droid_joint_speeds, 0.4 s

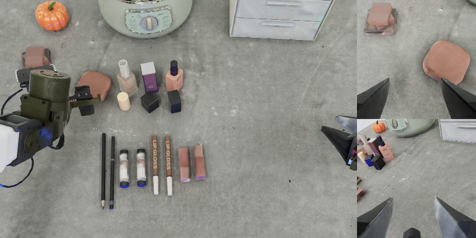R joints -29 82 35 -7 -64 -33, 322 -307 117, 66 65 -38, 58 -76 -29, 47. L joints -18 96 49 1 -22 -19, 420 232 71, 72 15 -68, 19 -98 -1, 60. Camera 21 -10 703, 48 0 -88, -1 -100 0

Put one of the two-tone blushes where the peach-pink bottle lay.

[0.00, 0.00, 0.00, 0.00, 0.00, 0.00, 0.46, 0.46, 0.15, 0.27, -0.13, 0.41, 0.34, 0.31]
